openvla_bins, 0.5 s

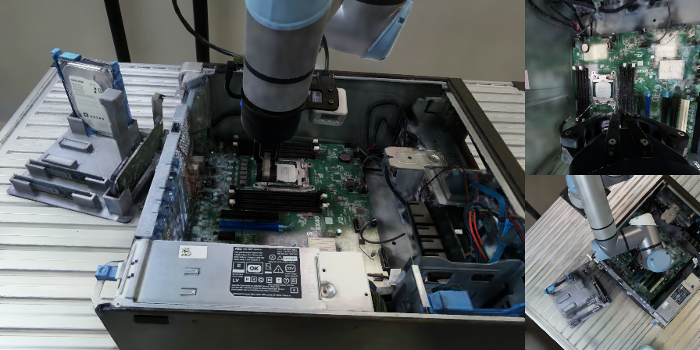R 2 -5 567, -5 54 84, -4 84 -54, 3. Camera 473, 6 -70 -71

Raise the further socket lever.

139 122 117 128 128 128 1
